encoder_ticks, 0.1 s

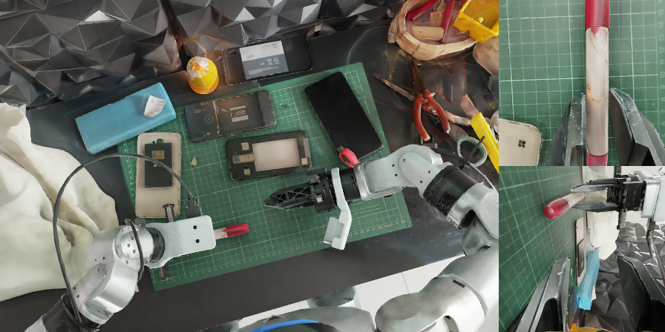R joints -33 -61 50 6 -55 -55 -25, 203 -50 68, 5 97 -25, 10 24 97, 35. L joints -32 66 -40 -38 -15 47 -58, 186 85 17, -5 -50 -86, -100 7 1, 15. Camera 145 5 822, 16 -5 -99, -27 -96 0
1675,1351,2613,2113,1420,1420,1759,35,1685,2804,1589,1615,1874,2578,1386,15

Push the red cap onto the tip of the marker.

1675,1351,2613,2113,1420,1420,1759,36,1689,2796,1583,1621,1882,2571,1395,0
